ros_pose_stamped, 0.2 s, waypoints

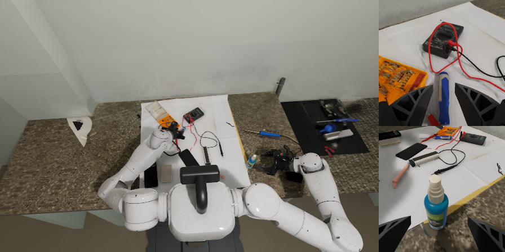R 260 -367 98, 41 68 -61, 86 -51 0, 73. L 511 69 67, 64 -39 -67, -52 -85 0, 40. Camera -163 39 1138, 55 -3 -84, -6 -100 -1
right_pose: {position: {x: 0.2600, y: -0.3673, z: 0.0976}, orientation: {x: -0.781, y: -0.444, z: -0.383, w: 0.216}}
right_gripper: {position: 0.0735}
left_pose: {position: {x: 0.5114, y: 0.0688, z: 0.0672}, orientation: {x: 0.878, y: -0.248, z: 0.394, w: 0.111}}
left_gripper: {position: 0.0402}

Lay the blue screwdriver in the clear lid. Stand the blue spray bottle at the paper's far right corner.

right_pose: {position: {x: 0.2676, y: -0.3445, z: 0.0809}, orientation: {x: -0.781, y: -0.446, z: -0.378, w: 0.220}}
right_gripper: {position: 0.0651}
left_pose: {position: {x: 0.5207, y: 0.0616, z: 0.0356}, orientation: {x: 0.865, y: -0.249, z: 0.419, w: 0.119}}
left_gripper: {position: 0.0283}
